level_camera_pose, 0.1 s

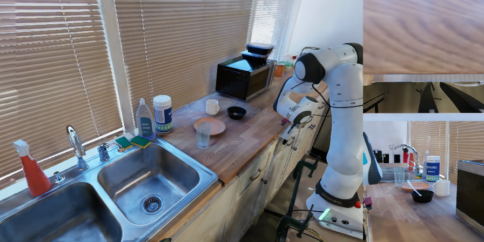R 659 785 1010, -11 98 15, 72 -3 69, 26. Camera 878, -1 52 85, 100 1 0
R665696503489598515572497569026

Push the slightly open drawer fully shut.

R664692500485598515572500569025
